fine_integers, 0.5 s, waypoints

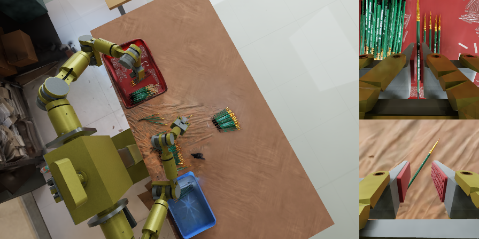R 504 46 53, 38 21 -90, 45 -89 -2, 28. L 352 428 93, -21 -2 -98, -13 99 0, 4. Camera 426 -26 1287, 4 7 -100, 89 -46 0
50426,4625,5304,-28682,-6771,-6485,2817,35241,42793,9297,1852,-29264,138,366

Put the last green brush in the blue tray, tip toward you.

50669,5275,4377,-28691,-7134,-6683,3074,34974,43230,8193,1772,-29222,78,0
